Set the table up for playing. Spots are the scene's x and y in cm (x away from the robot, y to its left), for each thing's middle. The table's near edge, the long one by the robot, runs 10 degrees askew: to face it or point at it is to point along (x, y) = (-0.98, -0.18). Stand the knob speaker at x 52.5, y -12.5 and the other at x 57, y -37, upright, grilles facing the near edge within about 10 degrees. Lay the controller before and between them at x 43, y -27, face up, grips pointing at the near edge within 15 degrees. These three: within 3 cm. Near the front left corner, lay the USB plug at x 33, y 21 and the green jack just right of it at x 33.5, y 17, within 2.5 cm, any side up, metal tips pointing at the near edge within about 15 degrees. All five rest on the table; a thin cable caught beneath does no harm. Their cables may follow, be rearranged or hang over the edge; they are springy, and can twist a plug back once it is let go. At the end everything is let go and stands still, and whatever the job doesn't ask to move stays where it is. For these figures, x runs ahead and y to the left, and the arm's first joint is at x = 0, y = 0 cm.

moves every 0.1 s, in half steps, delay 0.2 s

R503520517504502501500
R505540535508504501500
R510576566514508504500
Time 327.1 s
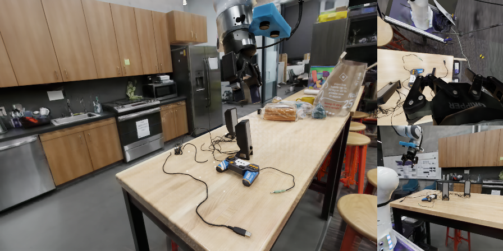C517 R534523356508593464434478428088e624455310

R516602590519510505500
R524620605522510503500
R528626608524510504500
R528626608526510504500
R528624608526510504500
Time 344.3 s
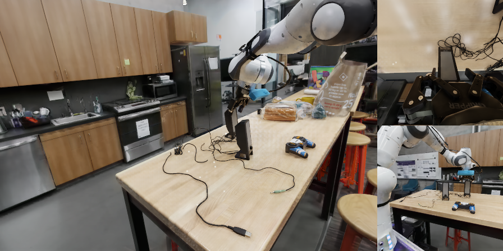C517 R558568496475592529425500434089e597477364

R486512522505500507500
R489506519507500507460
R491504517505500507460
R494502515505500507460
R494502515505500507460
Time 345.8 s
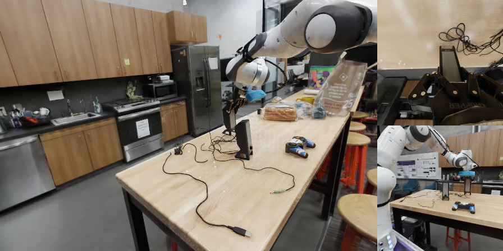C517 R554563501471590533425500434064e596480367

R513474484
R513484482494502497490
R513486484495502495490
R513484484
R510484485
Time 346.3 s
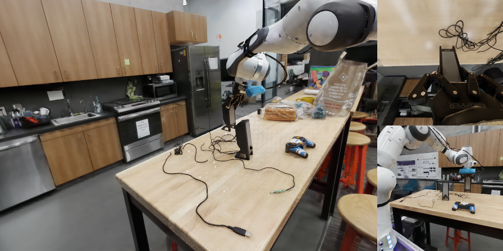C517 R554560501471590532425500433064e597479366

R506484489
R501490492
R501498494
R499506496
R499508496
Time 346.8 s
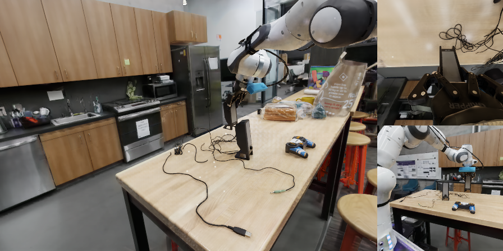C517 R556557500472591531425500434064e597478365

R498508498
R500504500
hold
hold
hold
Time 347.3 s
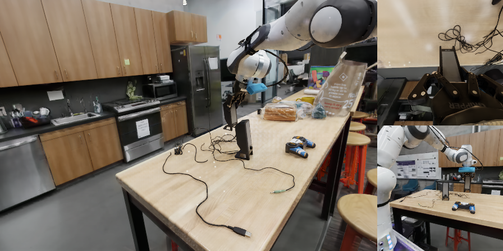C517 R555558499473591531425500434064e597478364

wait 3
R514486498
R527472494
R570472483502498502490
R606474470
R636486459500492502490
R649494451500492502490
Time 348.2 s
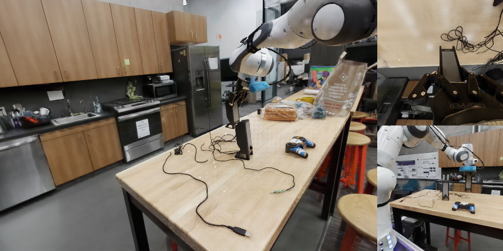C517 R562555499473591532424501435064e600475363

R648500446499490504490
R642504445501490504490
R636504446501490506490
R636502448501490506490
R633506452503490507490
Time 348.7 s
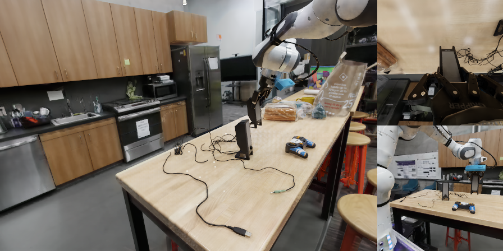C517 R593556492475592531425501434064e610468357

R633510454503490507490
R616528457501490506490
R601542461501490506490
R563550473501492506490
R533552485501492506490
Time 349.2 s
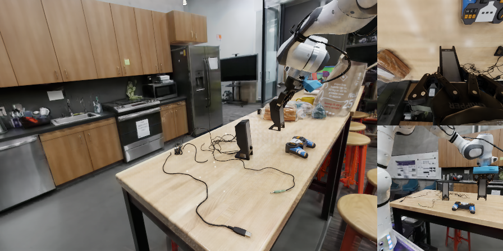C517 R619561485474592530426502432064e617465354

R509542497503494507490
R498534510505494505490
R496526515506496503490
R497520518506496503490
R499512518506496503525
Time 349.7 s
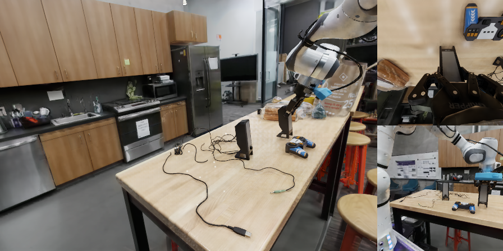C517 R624569480472592528428499431064e619465354

R499506518506496503525
R501504518506496503525
R499504518504496503518
R499504516504496503509
R499504516
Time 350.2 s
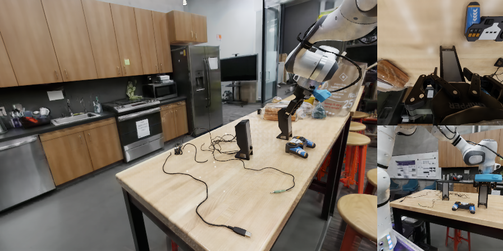C517 R624570481472592529428500431088e618466355

R501504516
R502504514
R502504512
R499504508
R499502504
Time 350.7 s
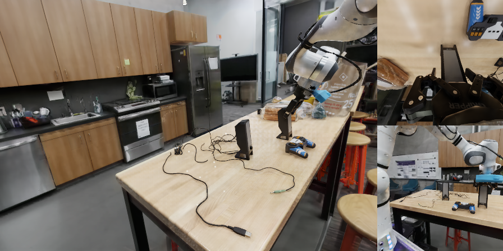C517 R624570482471591530429500430089e619466356

hold
hold
R499498496
R499498496
R499498496
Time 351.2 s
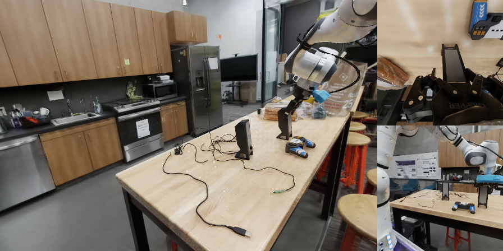C517 R623571483471591530429500429089e619466356

R499498496
R499498496
R499498496
R499498496
R499498496
R499498496
R499498496
R499498496
R501498496
R501498496
R501472496
R501446496
R486404488498510498500
R473374480497520495500
R435384460491538491500
R437420460493534491500
R420448445490542488500
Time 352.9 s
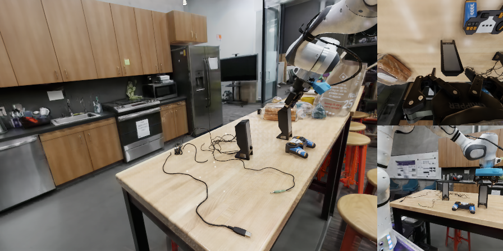C517 R621556482474591531424500435089e619463350

R445480453494534489500
R433494449492546487500
R448502459496538489500
R427504450494548489500
R439502462497540491500
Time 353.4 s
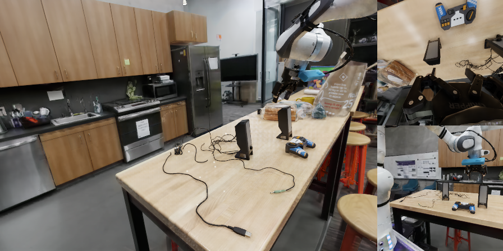C517 R607548473486595528411501454089e619459340

R415502448494550489500
R396502437488562488500
R377504422482572487500
R363502418480578487500
R362498422480580489500
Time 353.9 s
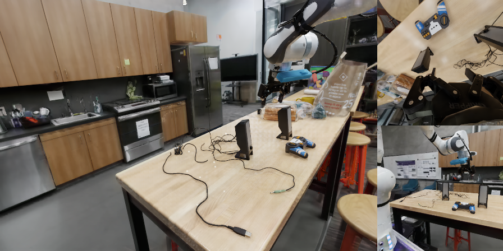C517 R590550462500598522401504485089e617458336

R365498430480580489500
R370502439479580491500
R369508447479580491500
R381512459481570495500
R392514467482560497500
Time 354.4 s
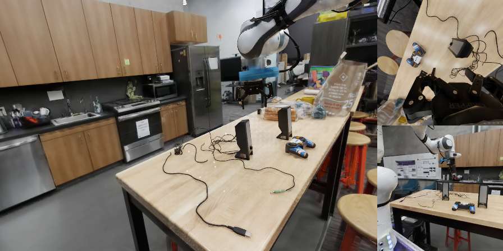C517 R564548444510599503406509532089e611459336

R429512489490540498500
R459510504494526497500
R480508511498514498500
R488508510498510498500
R488508510500506498500
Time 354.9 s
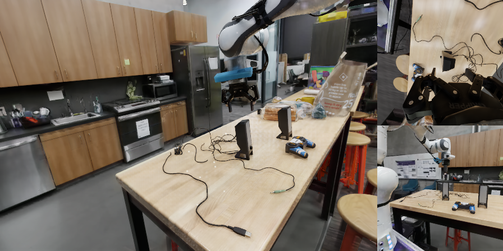C517 R552549439510599493415512552089e605461340

R490508511500506498500
R491508509
R493506507
R495504503
hold
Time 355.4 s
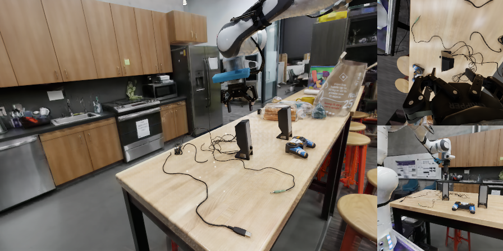C517 R551550440511599493417513555089e604462342

hold
R500496498
R500496498
R502498498
hold
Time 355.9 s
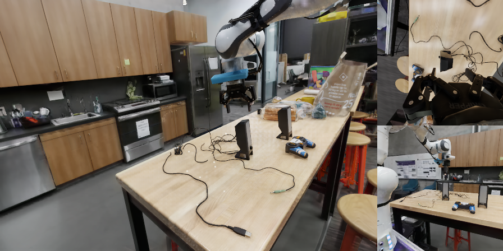C517 R551550440511599493417513555089e603462342

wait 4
R503522496
R505542495
R507572493
R507594495502502502500
R504594499
R504584501
R504562503
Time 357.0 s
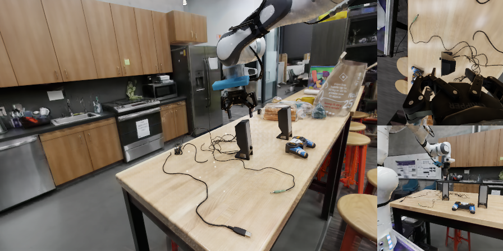C517 R552560438512599492418514555089e603463343

R502544502
R499530504
R499524504
R499518506504500503460
R499516506504500503460
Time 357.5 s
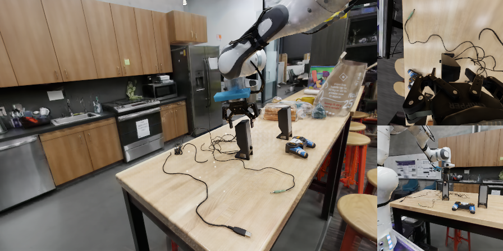C517 R553568438512599492418514555089e602464344

R497512508504500503460
R497512508504500503460
R497510508504500503460
R497510508504500503460
R499510506502500502460
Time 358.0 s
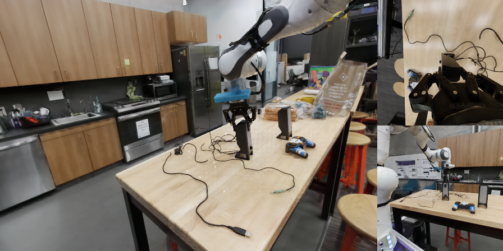C517 R553568438511599492418514555051e602464344

R499510506502500502460
R499510504502500500460
R500510502
R500510502
R500510502
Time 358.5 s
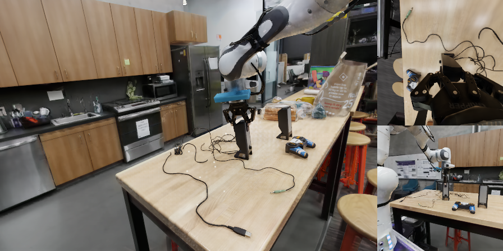C517 R552568438511599493418513555051e602463344

R500510502
R502510502
R502510500
R502510500
R500510500
R500504500
R500496500
R502488500
R502478500
R502478500
R502478500
R502478500
R502478500
R502478500
R502478500
R502484498
R505490497
R505496497
R505500497
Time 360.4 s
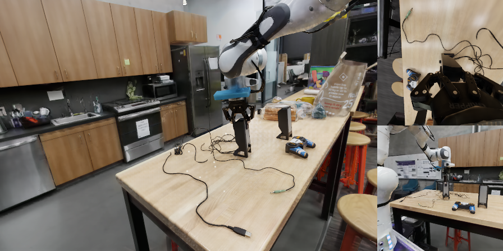C517 R552566439510599494418512555051e602463343

hold
hold
hold
hold
hold
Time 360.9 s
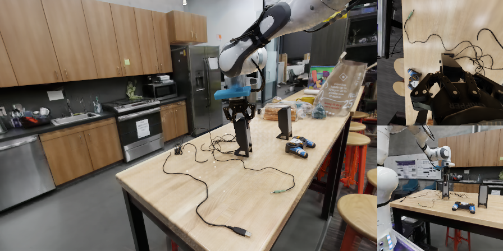C517 R553566438511599493418513555051e603463343

hold
R520502491
R539502482
R578502470500504502490
R608500456500508502490
R617498476501520504490
